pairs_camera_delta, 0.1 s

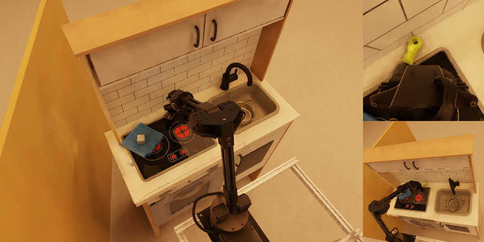R -9 -33 930, 1 24 97, 100 2 -2, 41. Camera 844, 0 -56 -83

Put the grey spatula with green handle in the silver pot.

position x=-12 y=-8 z=+0 rotation rx=+0.0 ry=+1.4 rz=+2.2 grip=+1
